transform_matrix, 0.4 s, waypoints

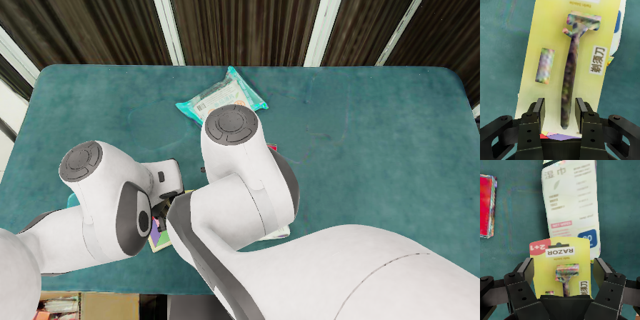R 413 36 169, 0 4 -100, -100 -6 -1, 64. L 396 176 116, 7 -20 -98, -94 -35 0, 32. Camera 203 -8 849, 41 4 -91, 8 -100 -1
right matrix: 0.065 -0.998 0.005 0.413 -0.997 -0.065 0.035 0.036 -0.035 -0.007 -0.999 0.169; gripper: 0.064
left matrix: 0.340 -0.938 0.072 0.396 -0.917 -0.347 -0.197 0.176 0.210 0.001 -0.978 0.116; gripper: 0.032

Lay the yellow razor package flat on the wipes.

right matrix: 0.048 -0.999 0.007 0.412 -0.998 -0.047 0.048 0.046 -0.047 -0.010 -0.999 0.174
left matrix: 0.341 -0.937 0.072 0.396 -0.917 -0.349 -0.196 0.176 0.209 0.001 -0.978 0.116; gripper: 0.000
